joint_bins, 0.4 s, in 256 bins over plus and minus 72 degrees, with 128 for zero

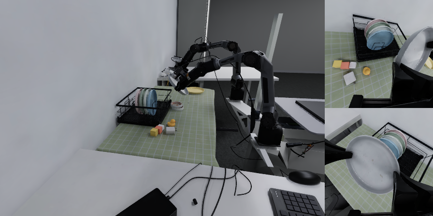R joints 12 101 -86 17 44 -31, 455 -162 268, 51 33 -79, 55 -84 1, 4. L joints -28 105 -78 -29 19 7, 435 6 237, 56 -52 -65, -41 -85 33, 6. Camera 404 1121 576, 10 -92 -39, -99 -11 0

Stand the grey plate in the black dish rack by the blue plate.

128 128 128 128 128 128 0 128 128 128 128 128 128 0
